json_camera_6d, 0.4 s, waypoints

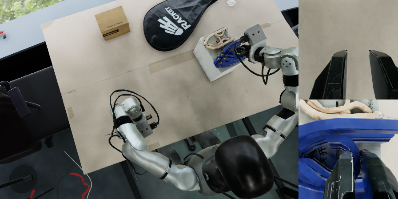R 341 -191 767, -27 -39 88, 89 -45 8, 7. L -28 119 861, 21 54 81, -88 47 -9, 19. Camera 942, 0 -18 -98
{"right": {"position": [0.341, -0.191, 0.767], "rotation": [-0.368, -0.803, -0.468, 0.889, -0.452, 0.077], "gripper": 0.007}, "left": {"position": [-0.028, 0.119, 0.861], "rotation": [0.431, 0.697, -0.574, -0.879, 0.468, -0.091], "gripper": 0.019}}

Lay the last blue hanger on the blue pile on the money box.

{"right": {"position": [0.340, -0.189, 0.778], "rotation": [-0.365, -0.803, -0.471, 0.889, -0.451, 0.081], "gripper": 0.000}, "left": {"position": [-0.028, 0.119, 0.862], "rotation": [0.430, 0.696, -0.574, -0.879, 0.469, -0.090], "gripper": 0.018}}
